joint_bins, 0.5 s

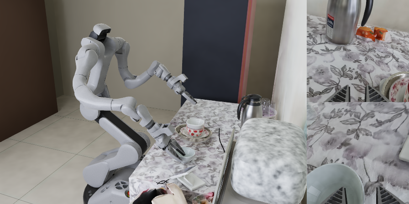R joints -50 -51 -18 -84 79 -48 -13, 527 -346 51, 65 19 -73, -3 -96 -28, 40. L joints 72 11 -5 -133 -60 71 39, 452 178 178, 81 -15 -57, -2 -97 23, 20. Base. Camera 914 -1663 865, -36 87 -34, 92 39 0

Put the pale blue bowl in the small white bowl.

129 128 127 129 127 129 130 0 129 129 127 127 127 128 127 46 128 128 128
